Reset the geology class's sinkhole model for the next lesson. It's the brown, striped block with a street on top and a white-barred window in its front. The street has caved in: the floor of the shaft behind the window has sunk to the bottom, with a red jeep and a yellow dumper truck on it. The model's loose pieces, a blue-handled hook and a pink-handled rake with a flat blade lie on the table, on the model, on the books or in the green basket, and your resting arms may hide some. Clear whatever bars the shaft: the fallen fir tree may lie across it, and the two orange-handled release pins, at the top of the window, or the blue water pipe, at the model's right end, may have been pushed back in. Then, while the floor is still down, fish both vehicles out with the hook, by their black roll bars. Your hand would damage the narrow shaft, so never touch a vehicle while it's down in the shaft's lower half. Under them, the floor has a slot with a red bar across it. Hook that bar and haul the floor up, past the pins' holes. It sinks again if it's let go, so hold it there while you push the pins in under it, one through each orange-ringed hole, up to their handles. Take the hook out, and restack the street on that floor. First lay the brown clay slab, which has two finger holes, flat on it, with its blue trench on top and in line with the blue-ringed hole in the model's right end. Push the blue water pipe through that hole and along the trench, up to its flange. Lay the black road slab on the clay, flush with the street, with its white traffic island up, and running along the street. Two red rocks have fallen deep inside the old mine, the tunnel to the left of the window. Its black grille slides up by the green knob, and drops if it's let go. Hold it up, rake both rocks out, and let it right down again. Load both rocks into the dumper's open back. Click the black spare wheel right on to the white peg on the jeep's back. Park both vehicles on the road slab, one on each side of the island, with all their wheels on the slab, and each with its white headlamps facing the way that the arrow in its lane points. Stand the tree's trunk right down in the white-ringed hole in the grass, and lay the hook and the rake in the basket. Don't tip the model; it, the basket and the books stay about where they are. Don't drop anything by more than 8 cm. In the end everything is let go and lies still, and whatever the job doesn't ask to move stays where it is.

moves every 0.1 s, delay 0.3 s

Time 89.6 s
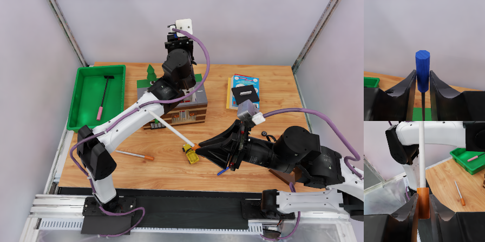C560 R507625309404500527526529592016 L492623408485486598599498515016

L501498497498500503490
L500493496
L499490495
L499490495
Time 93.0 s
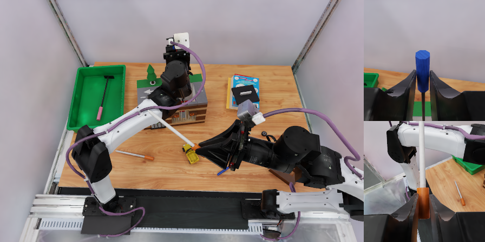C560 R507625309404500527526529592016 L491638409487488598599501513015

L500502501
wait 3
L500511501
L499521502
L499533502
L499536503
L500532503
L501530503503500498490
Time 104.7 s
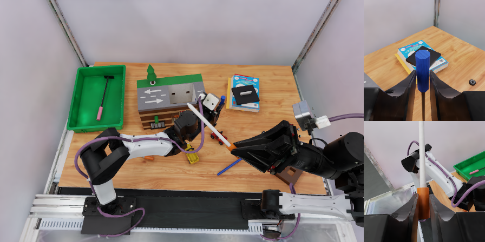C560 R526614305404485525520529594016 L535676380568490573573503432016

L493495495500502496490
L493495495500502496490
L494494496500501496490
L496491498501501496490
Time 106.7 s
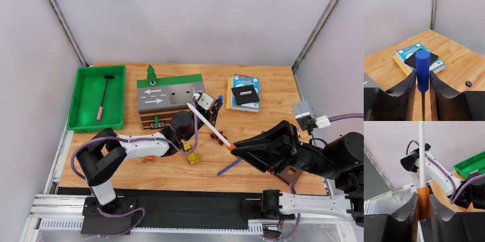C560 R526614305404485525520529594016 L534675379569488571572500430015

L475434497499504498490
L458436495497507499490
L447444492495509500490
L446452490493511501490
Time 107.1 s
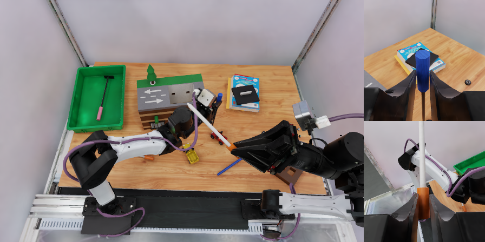C560 R526614305404485525520529594016 L531665378570489571571500430015

L451459491492514503490
L455463494491516504490
L460467511493517504490
L466470523494518503490
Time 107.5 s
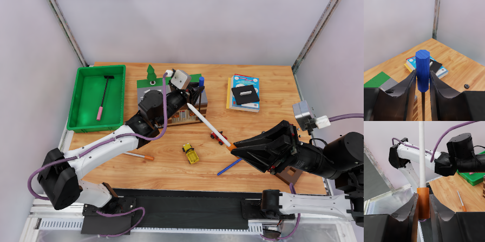C560 R526614305404485525520529594016 L510645377573488568568497427015

L483480540497518503490
L498491553498517503490
L510501561500516502490
L513502564502515501490
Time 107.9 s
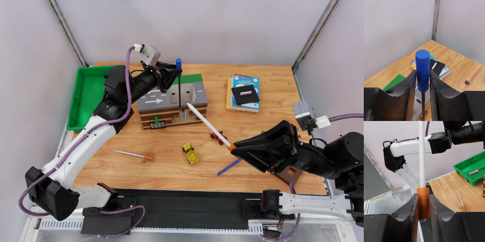C560 R526614305404485525520529594016 L493631386578488562562497422016

L511504550505512500490
L506504537507508498490
L505506516506506498490
L505505506506504498490
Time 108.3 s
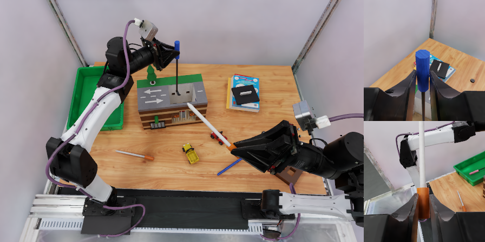C560 R526614305404484525520529594016 L495635408585492552552496415016

L503503503505503498490
L502507504
L502506505
L501504505
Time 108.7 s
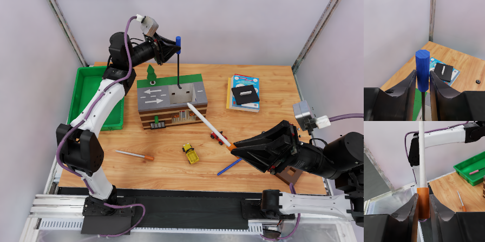C560 R526614305404484525520529594016 L496637410587488548548500412016

L501506506
L501507506
L501508506
L500507505
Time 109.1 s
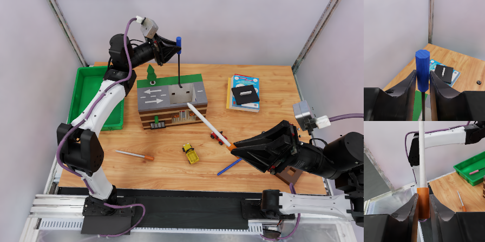C560 R526614305404484525520529594016 L496636410587486547547502412015

L500503502
hold
hold
hold
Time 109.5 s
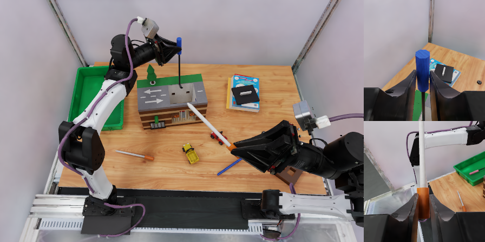C560 R526614305404484525520529594016 L496639412587487547547500412015

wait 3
L500510499
L499521499
L499533499
L498536499
L498532499504499499490
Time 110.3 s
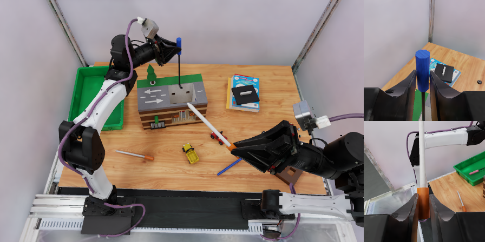C560 R526614305404484525520529594016 L496642412587488547547499412015

L497530499505499499490
L498530500506500499490
L498532501505500499490
L498532502505500499490
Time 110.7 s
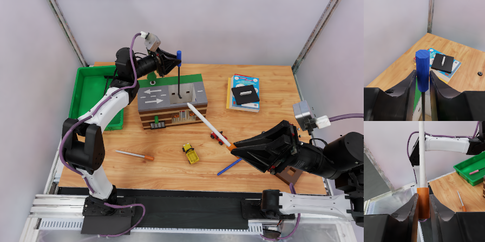C560 R526614305404484525520529594016 L496656411587491548547496412015

L498531502504500499490
L499524501504500499490
L500517501505500499490
L500513500504500499490
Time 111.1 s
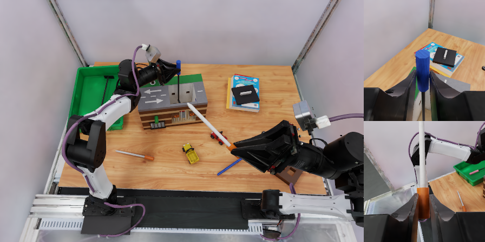C560 R526614305404484525520529594016 L495667411587490548548497412015

L500512500504500499490
L500510500
L500506501
L500503501
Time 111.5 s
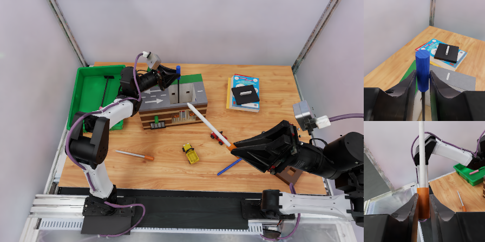C560 R526614305405484525520529594016 L495672411587488548548499412015

hold
L500503500
L500504500
L500504500
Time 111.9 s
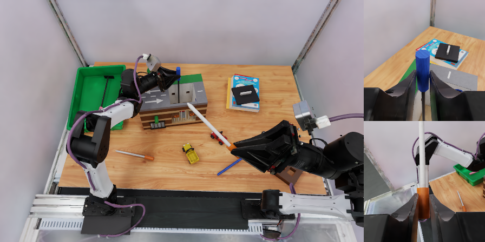C560 R526614305405484525520529594016 L495673411587487548548500412015

L500504500
L500503500
hold
hold
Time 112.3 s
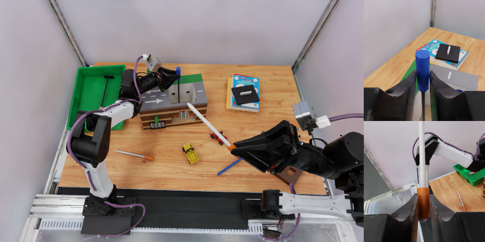C560 R526614305405484525520529594016 L495674411587487548548500412015

hold
L500503500
L500506500
L500509500
L500510501
L499509501
L499507500
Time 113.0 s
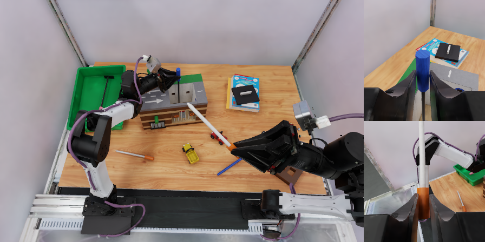C560 R526614305404484525520529594016 L495676411587487548548500412015

L499507500
L499508500
L499510501
L499511501
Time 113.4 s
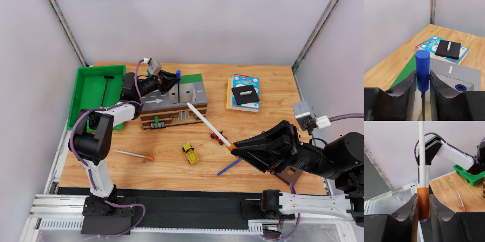C560 R526614305405484525520529594016 L495678411587487547548500412015

L499512501
L499513501
L499512501
L499511501
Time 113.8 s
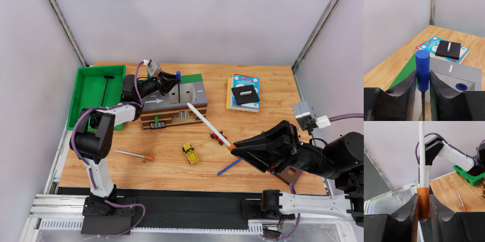C560 R526614305405484525520529594016 L495679411587485547548501412015

L500510499
L502506496
L504504493
L505501491
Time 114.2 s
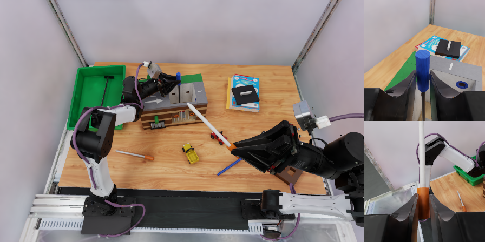C560 R526614305405484525520529594016 L495681411587486547547501412015

L506497490500500500490
L507495489
L507495491
L507495492
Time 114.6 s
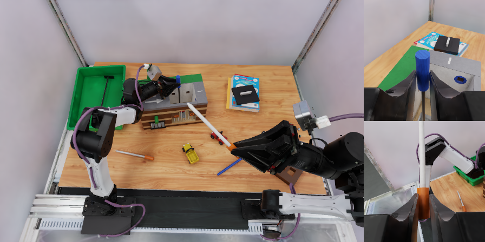C560 R526614305405484525520529594016 L495684409587487547548500412015

L506492494
L505488495
L505485495
L505481495
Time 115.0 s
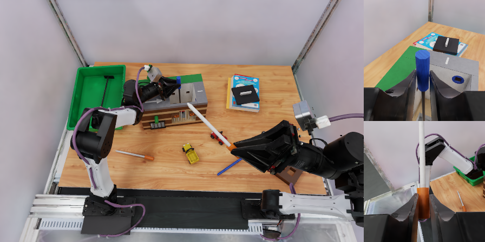C560 R526614305404484525520529594016 L495684409587486547548500412016

L504474496
L504467496
L504460497
L504453498504499499490
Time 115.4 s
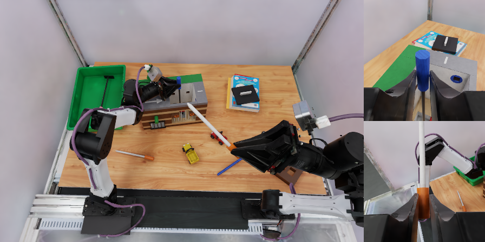C560 R526614305404484525520529594016 L495684408587488547547498412015

L503449500505499498490
L503448499505499498490
L503445499505499498490
L503442498506499498490
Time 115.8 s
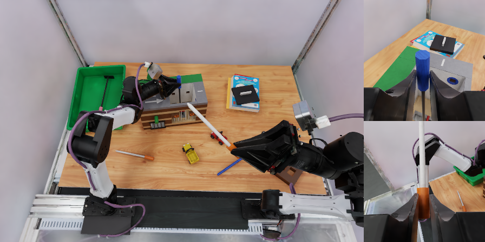C560 R526614305404484525520529594016 L496680407588490547547496412015

L503440497506500498490
L503440496507500498490
L502439496507500498490
L502438495507499497490
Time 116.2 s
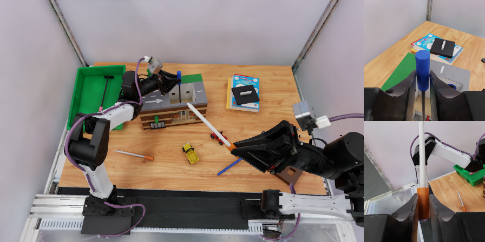C560 R526614305404484525520529594016 L496674408588491548547495412016

L502440494508499497490
L502442494508499497490
L502445493508500497490
L502447494508499497490
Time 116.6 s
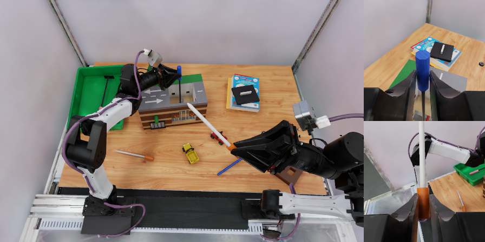C560 R526614305404484525520529594016 L496668409588492548547494412016

L501451493509499497490
L502454493509500497490
L502457493509500497490
L502458493509500497490
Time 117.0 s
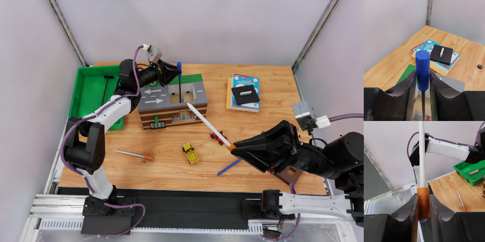C560 R526614305404484525520529594016 L496664409588493548547494412016

L502459493509499497490
L501460493508499497490
L501462493508500497490
L502470494507500498490
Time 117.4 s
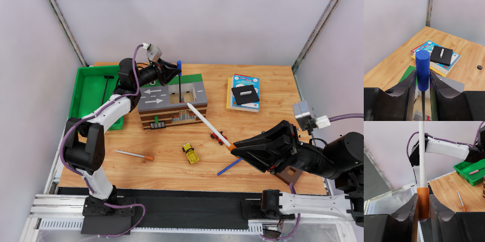C560 R526614305404484525520529594016 L496663409588492548547494412016

L502482496504500498490
L502493499
hold
L500502503
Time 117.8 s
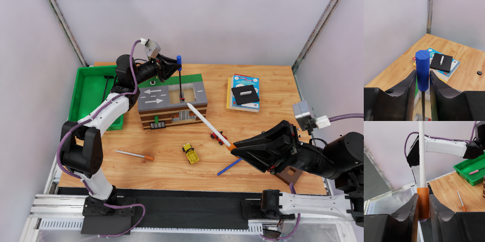C560 R526614305404484525520529594016 L496653407587488547547499412016

L500503503
L500503503
L500503503
L500503502
L500503502
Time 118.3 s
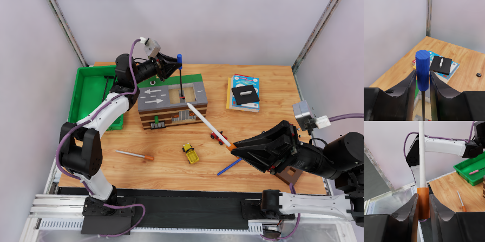C560 R526614305404484525520529594016 L496652407587487547547500412016

L500504502
L500503502
L500503502
L500503502
L500503501
L500503501
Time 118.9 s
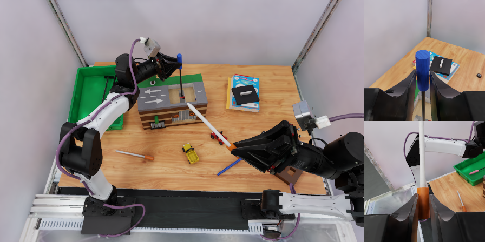C560 R526614305404484525520529594016 L496652407587487547548499412016

L500503501
L499503501
L499503501
R497517506499506497490 L499503500
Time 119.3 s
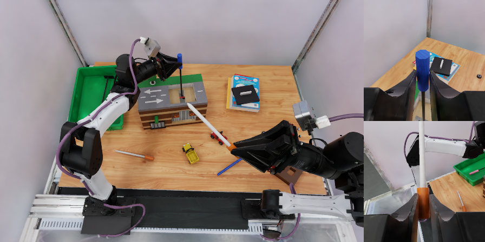C560 R526614305404484525520529594016 L497652407587486547548499412015

R495534512497511493490 L499503500
R493555520495518489490 L499503500
R496562530495525487490 L499503500
R498565538495530487490 L499503500
R500564539494532488490 L499503500
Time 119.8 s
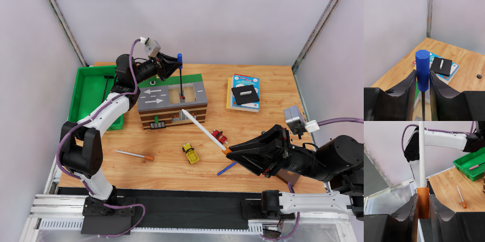C560 R523624304404492527524530592016 L497652407587486547548499412015

R500563538494532489490 L499503500
R499563535493531490490 L499503500
R498563534493530490490 L499503500
R495566532492529489490 L499502501
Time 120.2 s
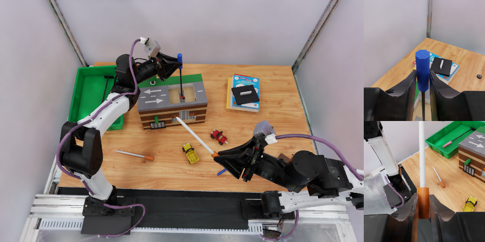C560 R521647313415510551552525582016 L497652407587486547548499412015

R495567532492529489490 L499502500
R497567532493530489490 L499502501
R497566531494530490490 L500502500
R498565530494529490490 L500502500
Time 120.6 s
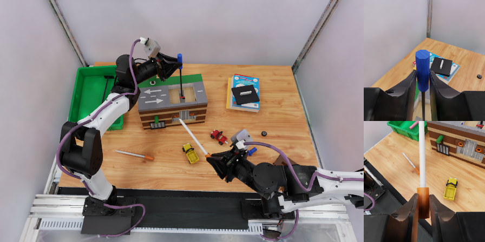C560 R518670321433527569574519565016 L497652407587486547548500412015

R498564530495530491490 L500502500
R499564530496530491490 L500502500
R500555532498527493490 L500502500
R500546535499525495490
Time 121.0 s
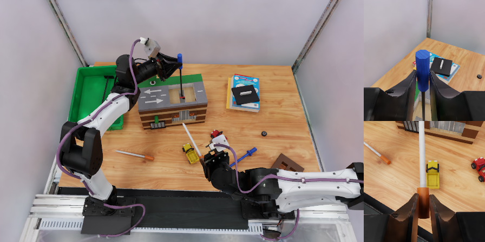C560 R515694329458544580590507543016 L497652407587486547548500412015

R500521537502518500490 L500502500
R498501537504512503490
R495485531505506506490
R493483526505503504490
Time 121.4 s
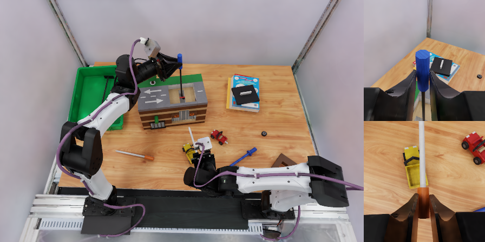C560 R515715338484553583597496522016 L497653407587486547548500412015

R493487515503500502490
R494490508
R495491504
R497492503
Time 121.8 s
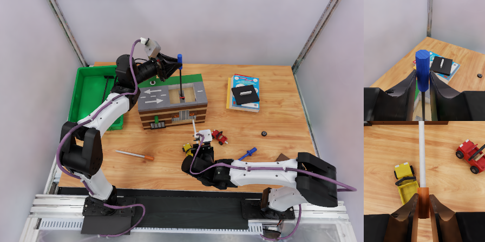C560 R514714346486550586599500516016 L497653407587487547548499412015

R498492503
R499493503
R500494502
R502497501
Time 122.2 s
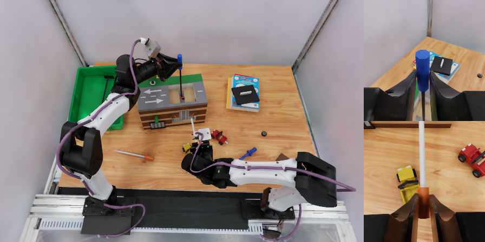C560 R513713346485549586599501517016 L497653407587487547548499412015

R503500501
R504500500
R503500500
R503500500
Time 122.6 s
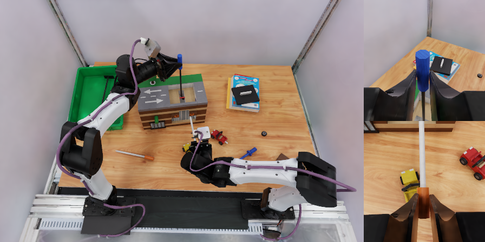C560 R512712347484549586598501517016 L497653407587487547548499412015

hold
hold
hold
R502497502497502499490
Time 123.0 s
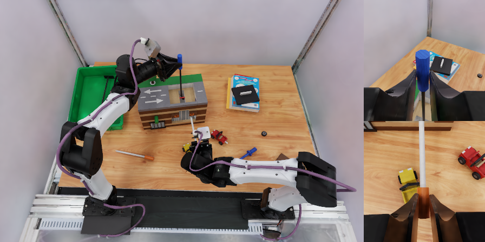C560 R513712347485549586599500517016 L497653407587487547548499412015

R504495502493503499490
R503495505493503499490
R501501504493501500490
R500508499494499499490
R498510496495498500490
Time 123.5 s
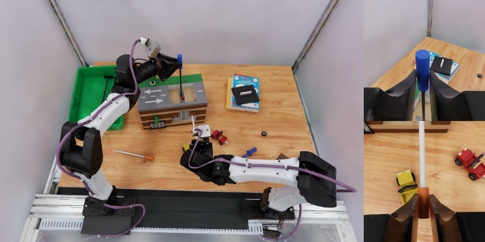C560 R514709349488550586599500514016 L497653407587487547548499412015

R496508495496498500490
R496507496496498501490
R496507496497498501490
R495506496497498501490
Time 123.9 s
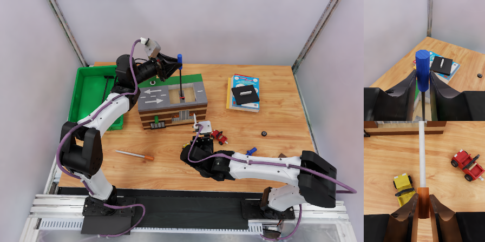C560 R515709350490552585599499513016 L497653407587487547548499412015

R496506497497498501490
R497504498
R498502499
hold
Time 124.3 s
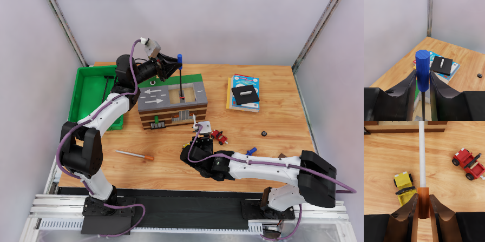C560 R514710349489554583599499514016 L497653407587487547548499412015

hold
hold
hold
R500498502
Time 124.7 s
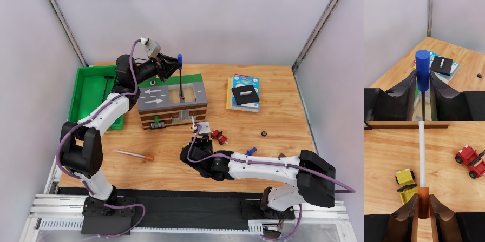C560 R514711348488555582599499515016 L497653407587487547548499412015

R499497504500501500490
R499497504
R498497504
R498497503
R498497503
R498497503
